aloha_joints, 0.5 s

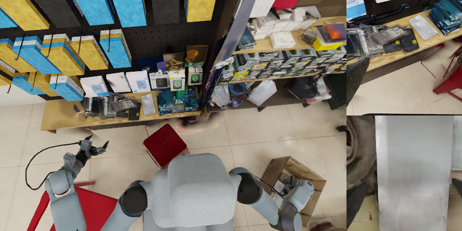R joints -104 51 71 50 140 -19 52, -97 -743 40, -5 -8 -100, -72 69 -2, 101. L joints 136 -51 -111 -122 -51 32 51, 305 458 522, 75 -30 -59, -39 -92 -3, 101. Camera 52 55 1445, 35 -2 -94, -10 -100 -1
[2.365, -0.886, -1.944, -2.121, -0.893, 0.564, 0.886, 1.00, -1.820, 0.882, 1.244, 0.868, 2.442, -0.324, 0.907, 0.99]

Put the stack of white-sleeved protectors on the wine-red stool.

[2.354, -0.853, -1.905, -2.126, -0.901, 0.581, 0.841, 1.00, -1.868, 0.883, 1.279, 0.931, 2.465, -0.314, 0.943, 1.00]
